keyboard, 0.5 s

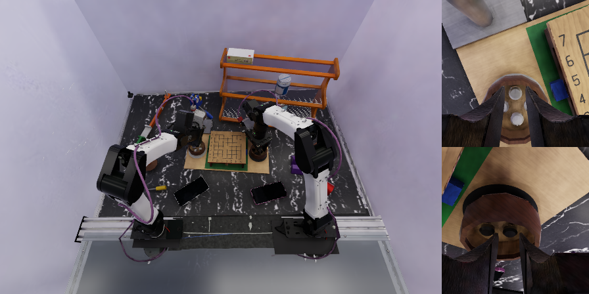R 156 806 456, -2 100 3, 84 0 55, 23. L -136 784 507, 28 74 61, 91 -1 -41, 22. Camera 845, -3 86 51, 100 4 0

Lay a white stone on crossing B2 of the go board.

R> f2 s1 x1 L> f2 x1
